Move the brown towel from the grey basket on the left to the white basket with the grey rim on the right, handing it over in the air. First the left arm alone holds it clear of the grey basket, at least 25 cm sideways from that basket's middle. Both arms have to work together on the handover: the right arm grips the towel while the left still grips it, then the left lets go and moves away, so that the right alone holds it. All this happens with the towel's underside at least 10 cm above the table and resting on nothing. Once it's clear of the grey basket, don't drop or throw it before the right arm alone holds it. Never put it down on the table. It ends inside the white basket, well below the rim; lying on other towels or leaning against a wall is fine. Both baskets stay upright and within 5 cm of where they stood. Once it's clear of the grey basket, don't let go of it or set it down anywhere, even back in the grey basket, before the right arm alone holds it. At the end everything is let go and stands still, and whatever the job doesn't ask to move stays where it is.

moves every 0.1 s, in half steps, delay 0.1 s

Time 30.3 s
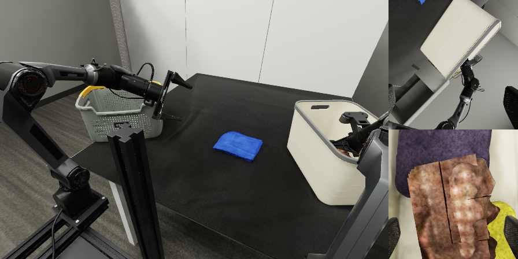C536 R625629389496588547600503504105 L489587402593538501529426561106

R499366494510506493500
R497344486511506492500
R493350479510506493500
R490364476508506494500
R494402476504506495500
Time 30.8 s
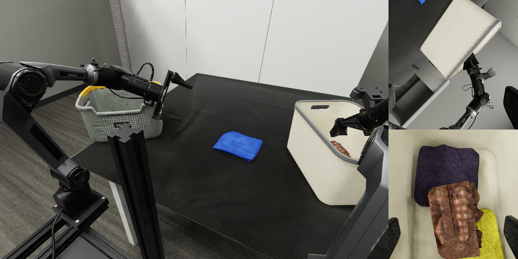C536 R623604388499584553600499503105 L489587402593538501529426561106

R497430477502506495500
R502462483501506497500
R505478488
R507486492
R508486494
